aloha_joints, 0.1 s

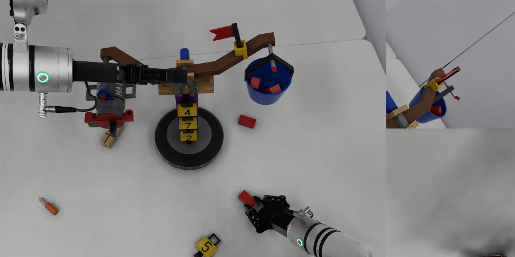R joints -12 99 -125 -88 55 19 -215, 299 -184 17, 58 39 -71, -56 83 0, 20. L joints -69 -67 164 64 165 -53 59, 404 -33 368, 6 -95 -32, -60 -29 75, 29. Camera 93 -28 799, 46 -5 -89, -11 -99 0
[-1.211, -1.168, 2.866, 1.120, 2.876, -0.925, 1.037, 0.46, -0.215, 1.727, -2.181, -1.531, 0.954, 0.325, -3.752, 0.31]

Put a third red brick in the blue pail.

[-1.211, -1.168, 2.866, 1.120, 2.876, -0.925, 1.037, 0.45, -0.253, 1.718, -2.119, -1.654, 0.882, 0.431, -3.687, 0.15]
